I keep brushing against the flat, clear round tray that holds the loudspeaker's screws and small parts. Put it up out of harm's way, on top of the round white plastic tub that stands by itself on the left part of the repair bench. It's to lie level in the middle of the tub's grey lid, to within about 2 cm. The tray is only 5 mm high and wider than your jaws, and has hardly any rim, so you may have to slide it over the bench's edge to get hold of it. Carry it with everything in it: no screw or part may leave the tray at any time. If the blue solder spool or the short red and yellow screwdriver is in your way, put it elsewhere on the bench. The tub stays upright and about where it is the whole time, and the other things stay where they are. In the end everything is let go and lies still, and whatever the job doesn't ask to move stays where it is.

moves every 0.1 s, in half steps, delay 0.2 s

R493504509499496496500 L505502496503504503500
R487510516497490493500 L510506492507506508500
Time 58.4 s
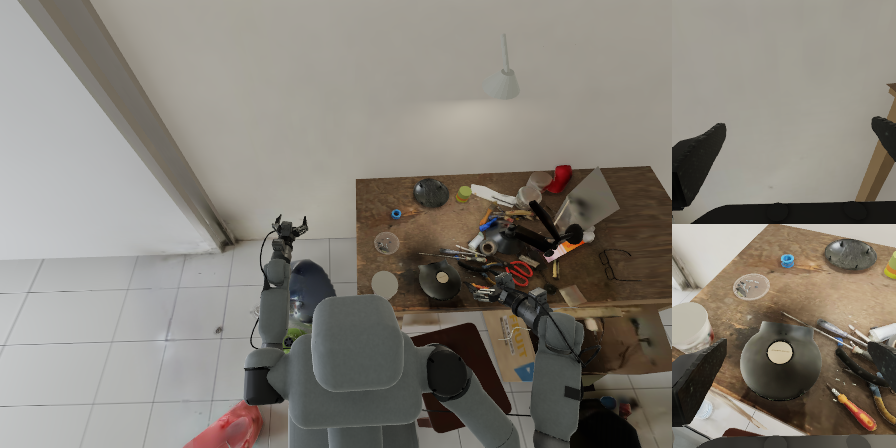C561 R610771345463561570589501546101e620741209 L447804432512523597599499488100e437804267

R472524537494478485491e561442545 L521520481514514518491e442488473
R460534552492470480491e582424571 L535528473520522524491e427482469
R446544564488462475484 L540542465524526529484
R444548571487460473489 L549546461526528533489
R440548577489458472485 L548550457527530535484
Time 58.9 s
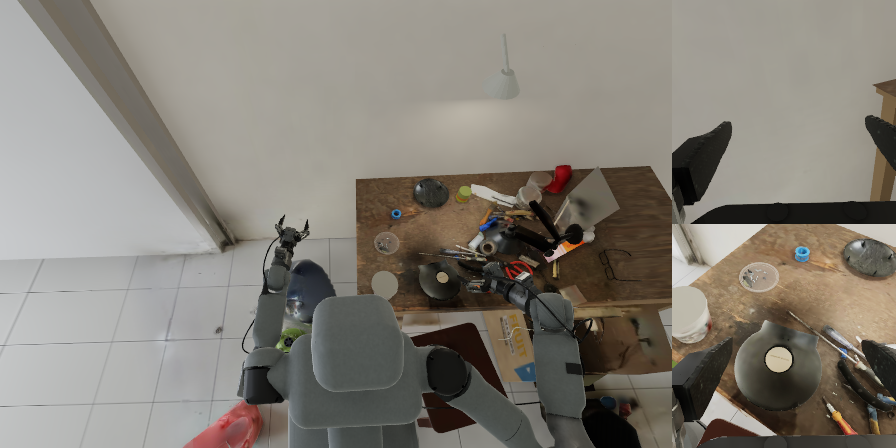C561 R602777355459570559577492563090e631733223 L454805427523509597596517476090e429803263

R442548577488456470490 L547546460528530534489
R442548577486456471484e545452674 L543546462528528534483
R443546579488458470489 L544544463528528534488
R447546577488458470484 L542540464528528534484
R445544578488458470489 L540540465528528534489
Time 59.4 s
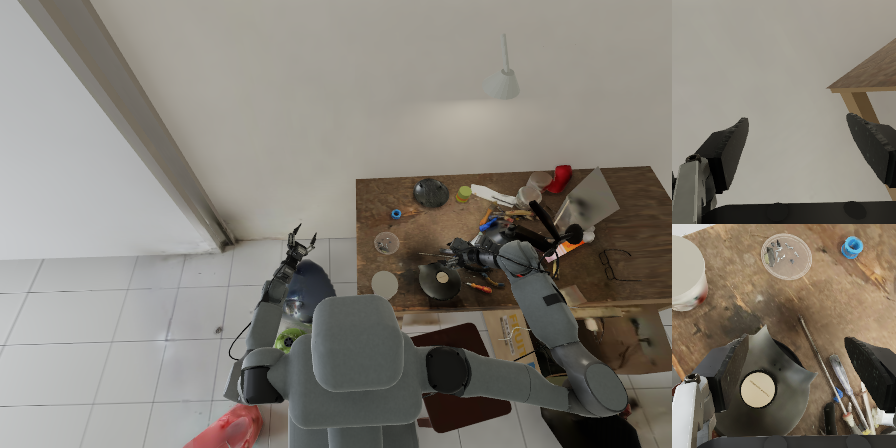C561 R586790376463587532540483590066e644721267 L469814414550492586573557463064e420799263

R446546581489458472484 L541538467528528534484
R447550579488458470489 L541536467530530533489e466480550
R452558575488460470487 L541532469530530533484e416444581
R453564572488460470492 L544536465529530536488
R462576567488460470495 L553540460530532538486
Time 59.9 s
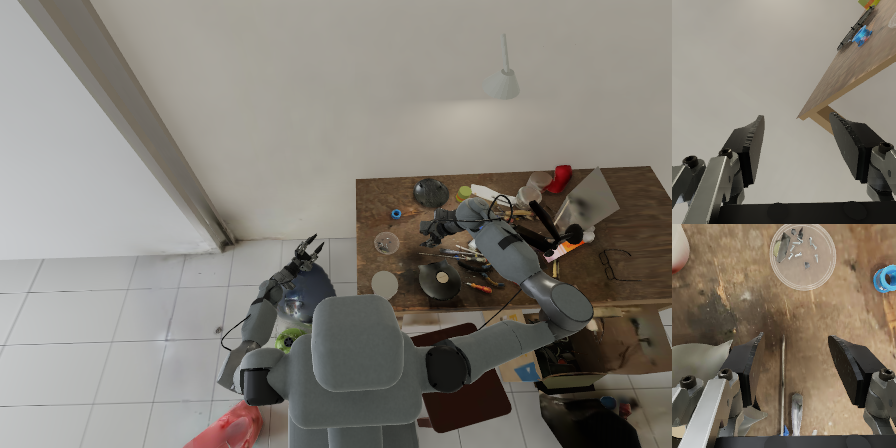C561 R572802395479597512498487599046e633717309 L481821405572488568543585469042e413794274

R466582561488460470500 L555538459529532536491
R476586548488464470500 L551534465529530536494
R481584540489466472500e392504592 L546526469530528533500e490470558
R489576528493480483500e423508561 L547518473529526529500e489464560
R497566525497496493500 L545520472527528530500
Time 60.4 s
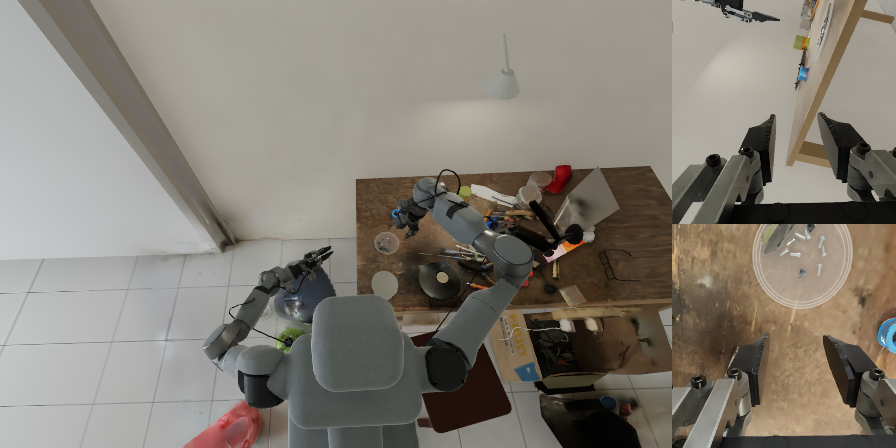C561 R564820406499600500464500593043e614718334 L494828395589496546512598486031e404785288

R503548514 L544518474516518519500
R498534505 L545514478507508508500
R499514503 L544512474e498492512
R500506500 L533508480e494488513
Re496486501 L515504488
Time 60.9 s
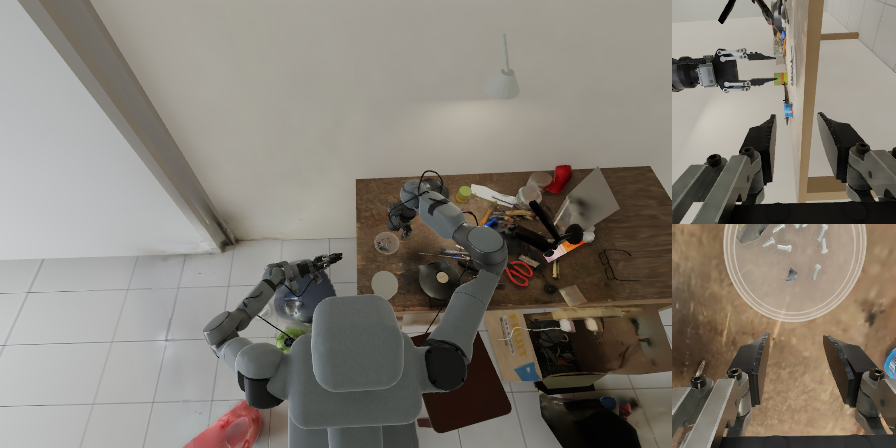C561 R563830410502600499463502593043e604720342 L505833388594504535497600499031e403781296

Re496486501 L503502497
R503498503
R501498504
hold
hold
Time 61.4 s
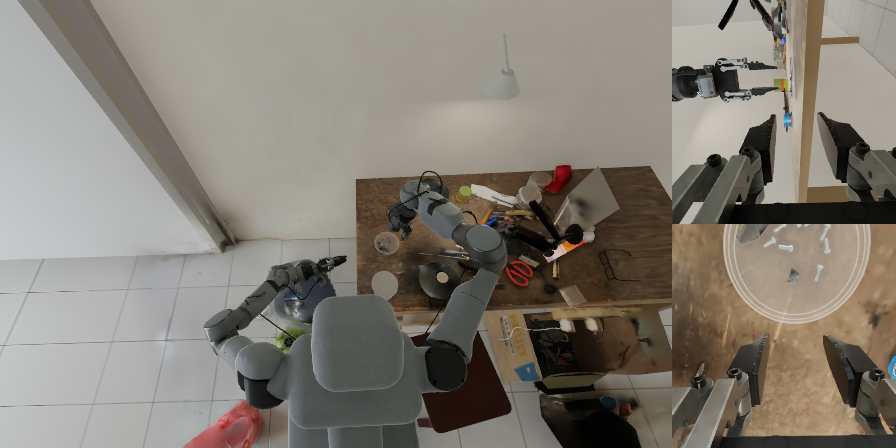C561 R564830410502600498463502593043e603720342 L507834387594504533496600499031e403780297

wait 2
R503514501
R507528502
R507536497
R507534495
R501522497
R501514497
R494506496e495490504
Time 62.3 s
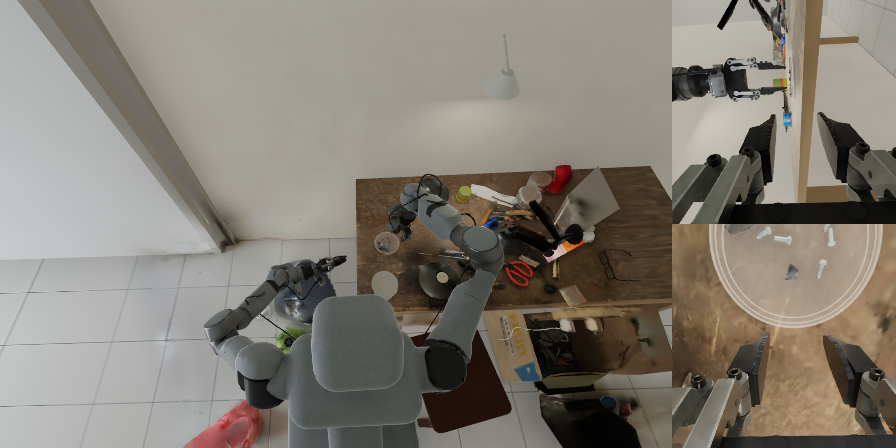C561 R564836410502600499463502593043e602722343 L507834387594504533496600499031e403780297

R489504494e493486505
R482500492
R474500489
R464500484
R457500483
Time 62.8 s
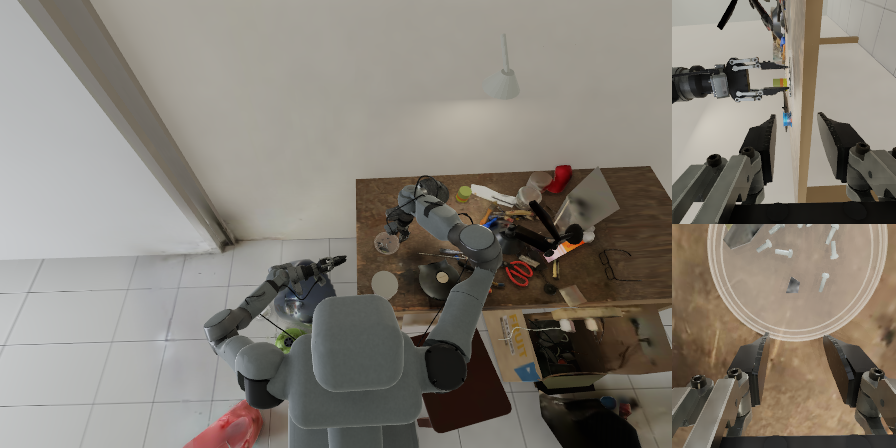C561 R560837408503600499463502593043e601721344 L506834387594504533496600499031e403780297

R449498479
R442498478
R438498475
R437498477
R444498477
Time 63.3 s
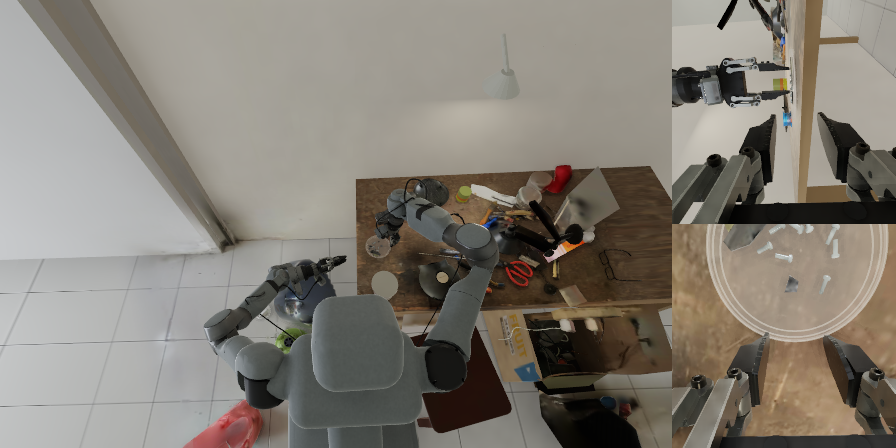C561 R548837403503600499463502593043e598720345 L506834387594504533496600499031e403780297

R446498478
R457500483e484488508
R463498487e483488507
R482498492
R489500494
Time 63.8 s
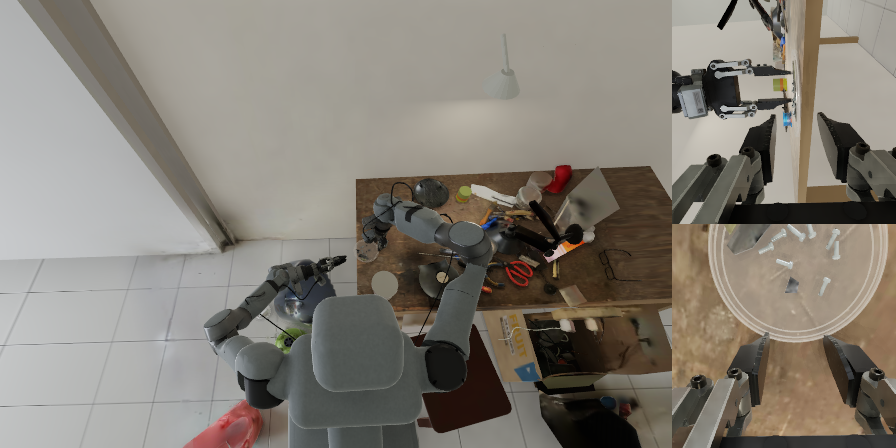C561 R538837400502600499463502593043e594720347 L506834387594504533496600499031e403780297

R497496497
R502492499
R513466506
R522444506
R516458509
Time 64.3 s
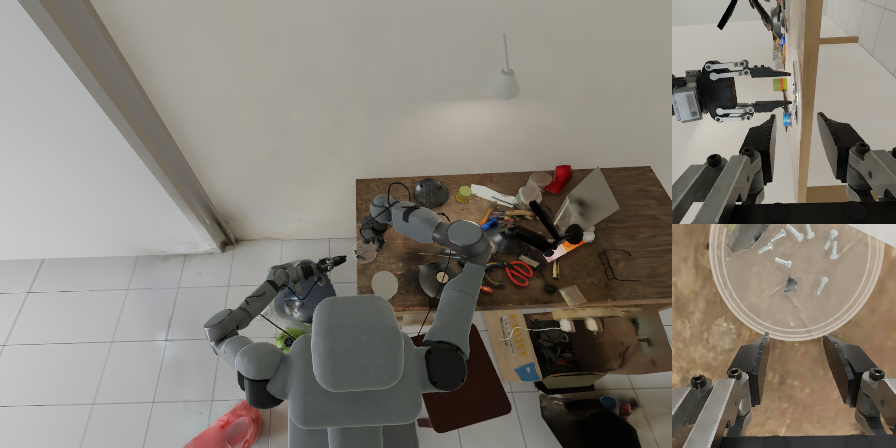C561 R538833399503600498463502593043e594718347 L506834387594504533496600499031e403780297

R505484502
R500500496
hold
hold
hold
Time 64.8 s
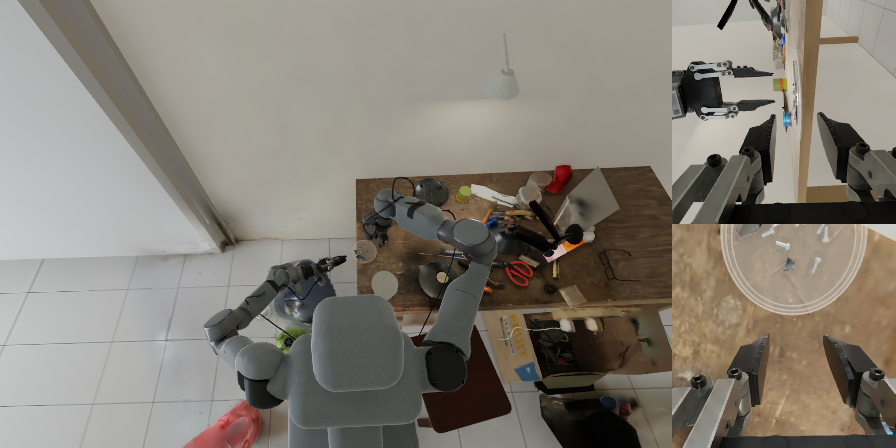C561 R540830400502600499463502593043e596714346 L506834387594504533496600499031e404781298

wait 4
R499490496 L510502504
R500482494 L523504510
R502460488501500502500 L537504513500500500492
R502444484 L545502515500500500492
R502434478501500504500 L533502513500500500492e515494526
R502434471 L523498508e507488528
R506436465500498504500 L513502501501502502487
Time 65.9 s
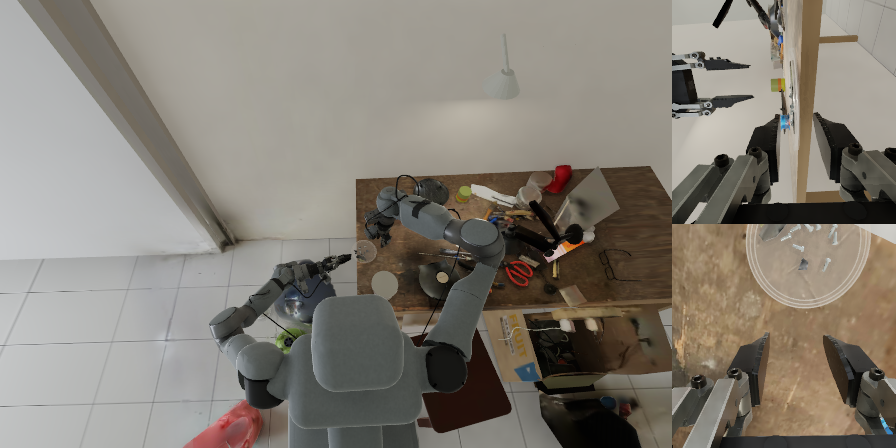C561 R540820396501600498463502593043e601709343 L513834390594504534496600499023e407782300

R502438462 L510500498500500500488
R505442459 L508498499499500498489
R504446455499500503500 L507498497499502498495
R507450452e529458465 L507496497499502498492e499490513
R509452451500500504500e530456462 L506496498500500500495e495486515
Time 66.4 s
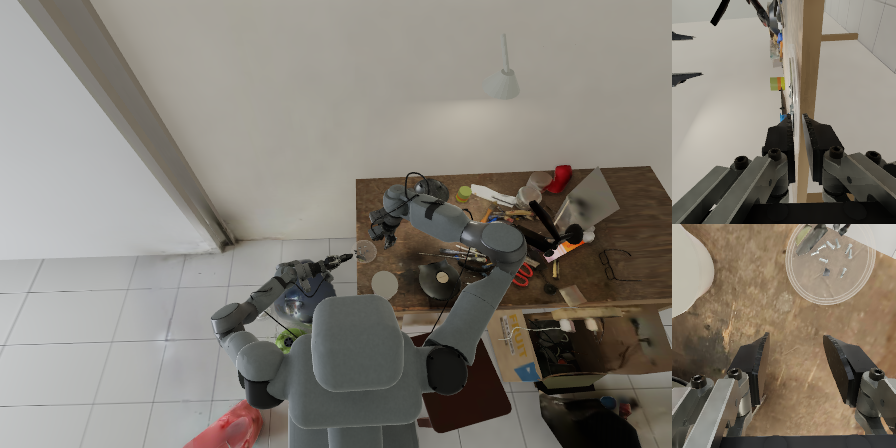C561 R542806386499600497463502593043e610701336 L514835391594505534495600499005e407780303

R512458450 L505492496
R514464447 L503486497
R509470451501498502500 L504468499
R507476458 L504454499501502497497
R506486472e507472480 L504438500502502495497
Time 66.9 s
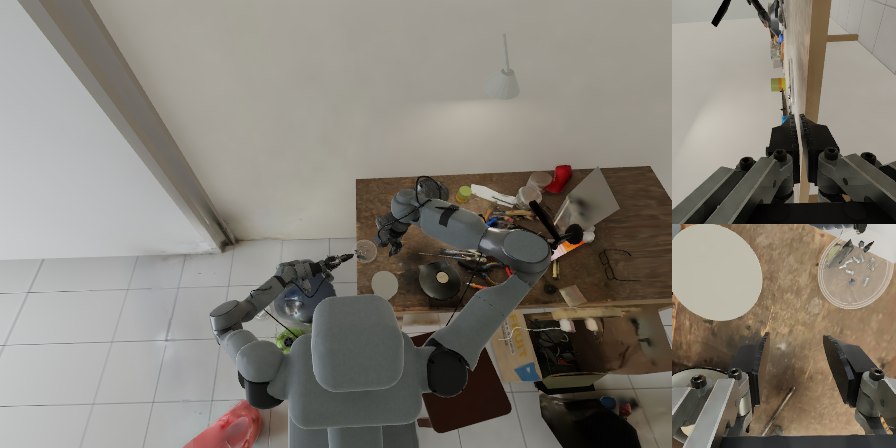C561 R545795373496600497463501593043e617694327 L514832390594505534495600498004e404777304

R503492481e497468488 L506432500
R505496496 L506454500e481478505
L506476500e493486509
L505496496
L503498497
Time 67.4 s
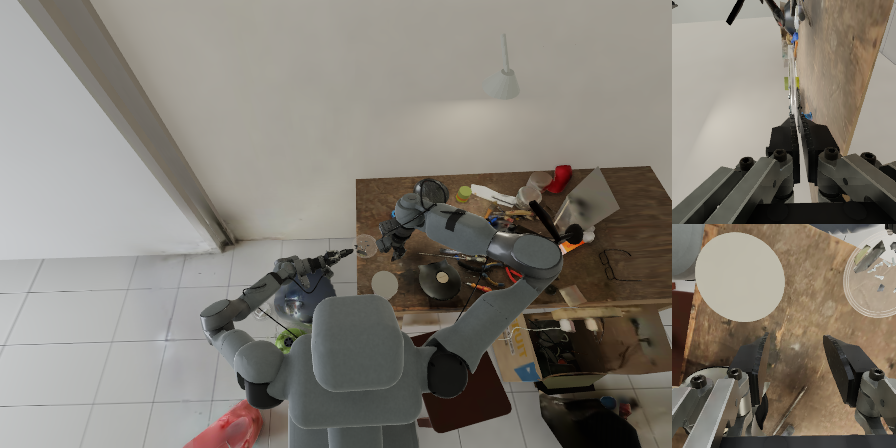C561 R546794369496600497463501593043e619691323 L515822391594504534496600499004e401774304

L503496497
L503498497
L502498499
hold
hold
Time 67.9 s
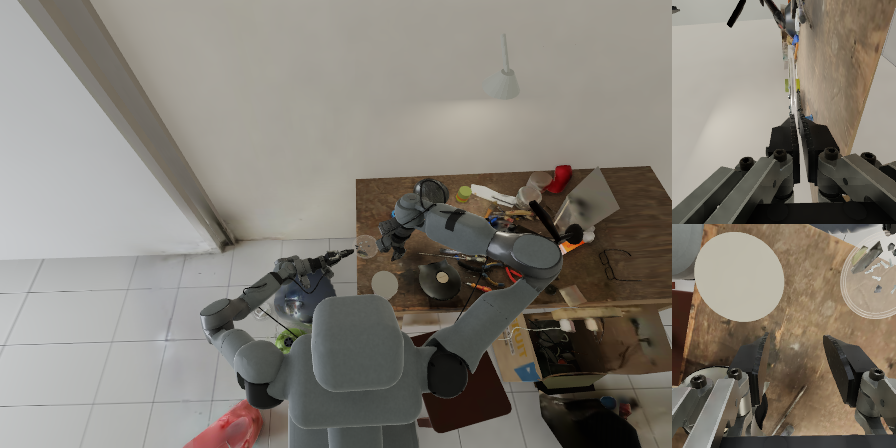C561 R546794370496600497462501593043e619691323 L515822390594503534497600499004e399772303

L503492492
L505482485
L514464464
L521450449
L531440425
L536440411
L541460398501502497497
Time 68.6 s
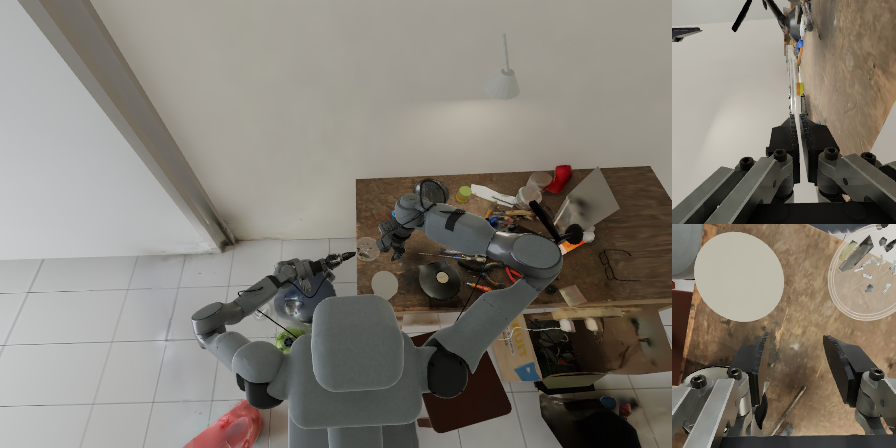C561 R546794370496600497462501593043e619691323 L518814382594504535496600499004e394770299

L542480395
L539500398
L535506409
L528508424
L526510434
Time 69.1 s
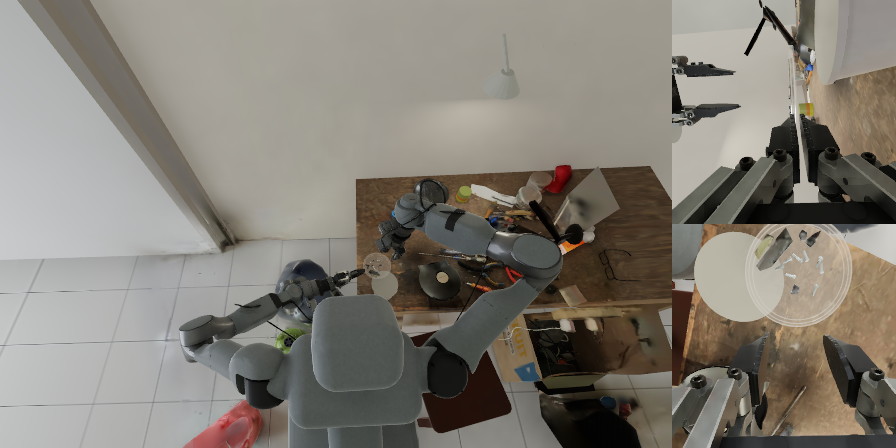C561 R546794370496600497462501593043e619691323 L526810359594503534497600501004e388769290

L518510448
L515508457
L509506473
L507504480
L503502490
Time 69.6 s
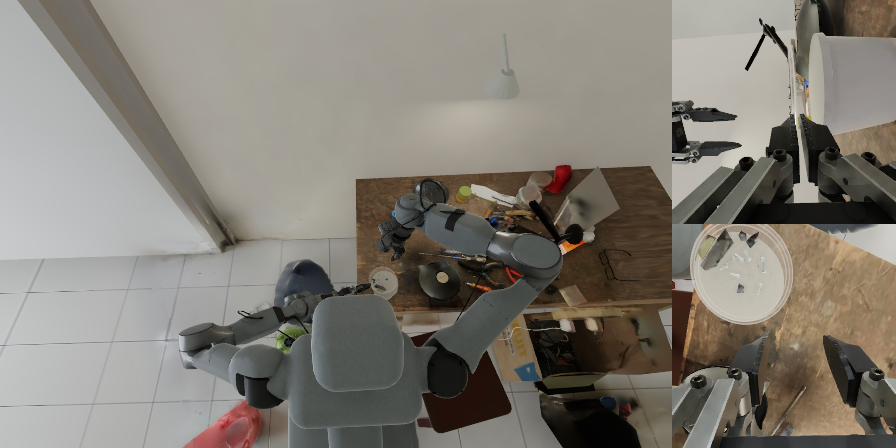C561 R546794370496600497462501593043e619691323 L530811348594503534497600500004e388770286

L502502495
hold
hold
L499508498
L499514496
L497518497
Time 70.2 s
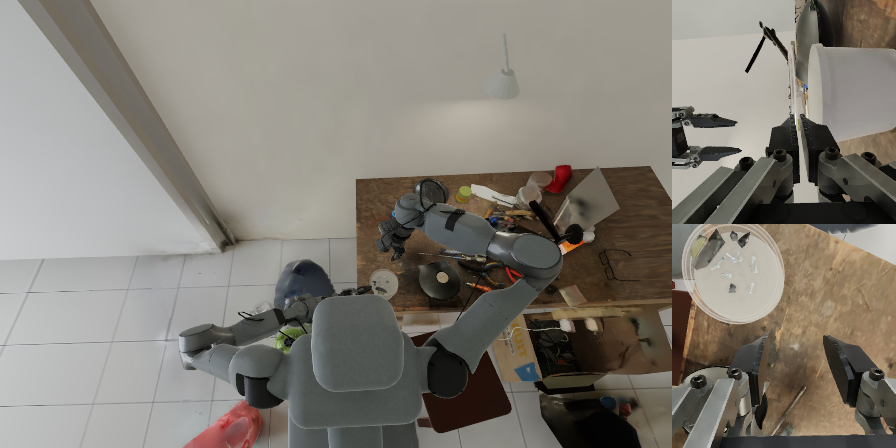C561 R546794370496600497462501593043e619691323 L530812347594503534497600500004e388770285

L499518498
L502516499
L501512497
L501506497499500498521
L501502497499500498521
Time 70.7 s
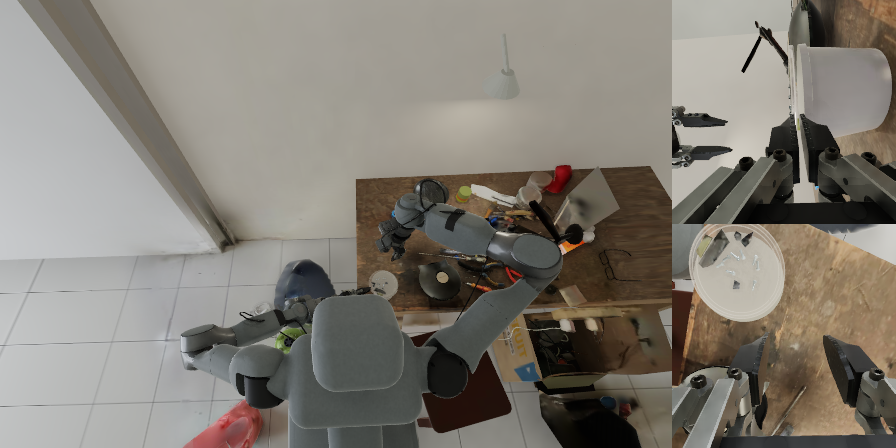C561 R546794370496600497462501593043e619691323 L530815347594503534497600500004e388771285

L504502499500500500517
L504502499500500500506
hold
hold
hold
